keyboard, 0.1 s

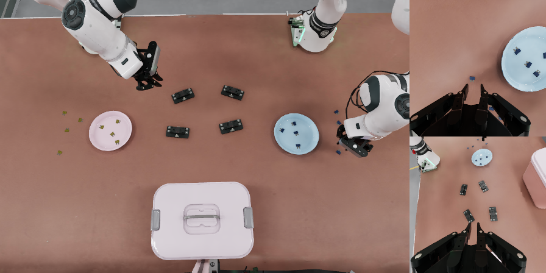R -181 761 485, 36 93 9, -17 16 -97, 18. L 534 983 322, -1 100 1, -74 -1 67, 35. Camera 1034, -2 94 35, 100 2 0

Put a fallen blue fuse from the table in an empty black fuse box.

R> d11 f5 w3 k1 q2 l1 x1 L> f2 e1 x1
